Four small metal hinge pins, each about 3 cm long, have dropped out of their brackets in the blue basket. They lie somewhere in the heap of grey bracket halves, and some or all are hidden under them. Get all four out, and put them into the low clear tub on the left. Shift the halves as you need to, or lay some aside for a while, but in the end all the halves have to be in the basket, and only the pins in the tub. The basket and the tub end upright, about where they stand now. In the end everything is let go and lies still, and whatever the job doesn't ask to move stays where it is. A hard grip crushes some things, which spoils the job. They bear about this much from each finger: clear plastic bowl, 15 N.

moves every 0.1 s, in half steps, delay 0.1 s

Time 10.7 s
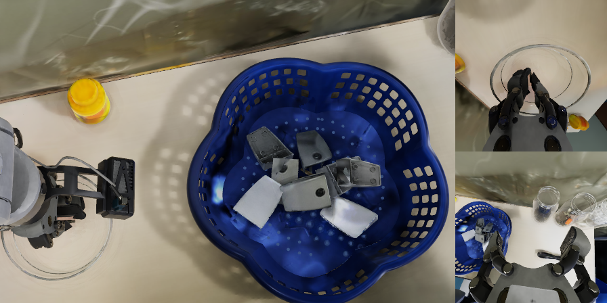C574 R585675332469558576592497540121e618689225 L448725293513599499503499400001e394636235

L500504498
L503504496
L500504498
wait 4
L500500500500500500515
L500500500500500500515
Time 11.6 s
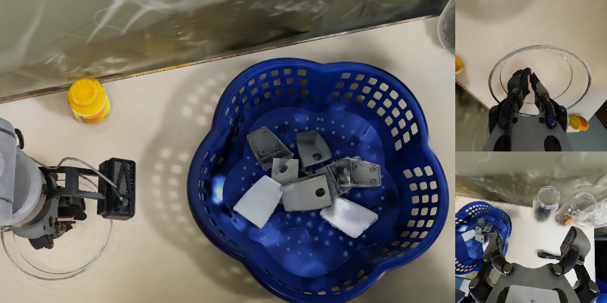C574 R585675332469558576592497540121e618689225 L448725293513599499503499400002e394637235

L500500500500500500512
hold
hold
hold
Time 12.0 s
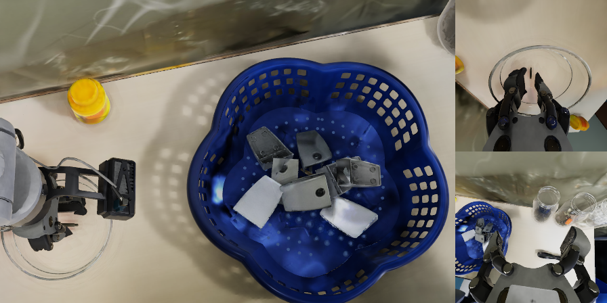C574 R585675332469558576592497540121e618689225 L448725293513599499503499400016e394636235

hold
L500484500
L500466500
L500424502
L499390506
L538396520504496499500
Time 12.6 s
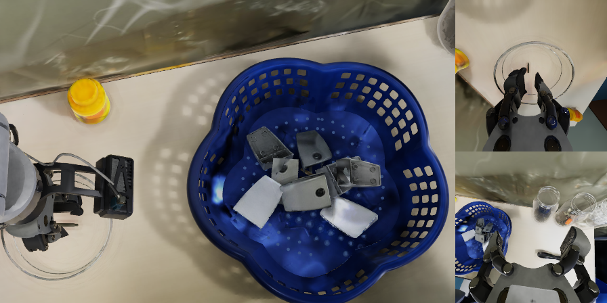C574 R585675332469558576592497540121e618689225 L448716292513599497503497400016e394633235

L573418527504492499500
L609458528502494500500
L622484534504494501500
L629500531502494500500
